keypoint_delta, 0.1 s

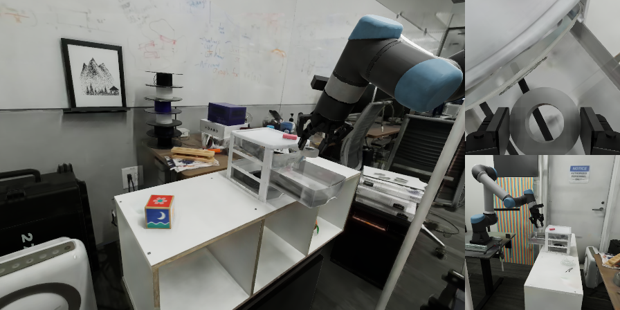R 228 164 579, -9 91 42, 100 9 1, 45. Camera 654, 3 34 94, 100 -8 0

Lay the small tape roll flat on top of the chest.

R463459527540502502459495501
